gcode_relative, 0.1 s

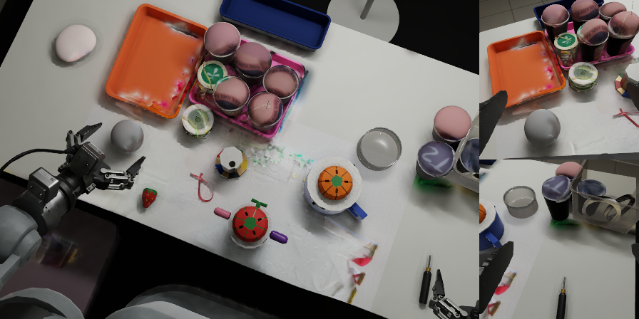R 301 -334 226, 79 20 -58, 27 -96 3, 100. L 306 338 220, 78 -21 -59, -28 -96 -3, 100. Camera 141 41 1317, 19 7 -98, 36 -93 0

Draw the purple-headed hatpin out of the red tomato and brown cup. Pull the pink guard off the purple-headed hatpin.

T1 G91 G1 X-2.2 Y12.1 Z-4.3 A0.0 B0.0 C3.2 S60.5
T2 G91 G1 X-2.2 Y-8.1 Z-4.0 A0.0 B0.0 C-3.2 S60.6
